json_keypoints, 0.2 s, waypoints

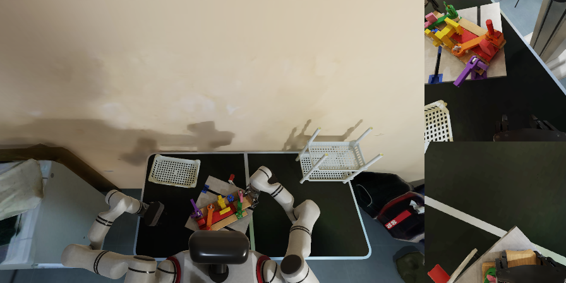R 345 -178 102, 0 0 -100, -90 -43 0, 52. L 243 264 152, 1 -34 -94, -88 44 -17, 43. Camera -12 21 1329, 50 0 -87, 0 -100 0
{"right": {"points": [345.1, -177.5, 221.7, 377.9, -162.3, 101.8, 313.0, -193.1, 101.6]}, "left": {"points": [241.1, 304.7, 264.9, 214.7, 278.3, 146.6, 270.4, 250.4, 157.2]}}

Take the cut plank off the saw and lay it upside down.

{"right": {"points": [346.3, -180.4, 220.9, 360.6, -173.9, 100.9, 332.7, -187.2, 100.9]}, "left": {"points": [241.1, 304.7, 264.7, 214.8, 278.1, 146.4, 270.1, 250.5, 157.0]}}
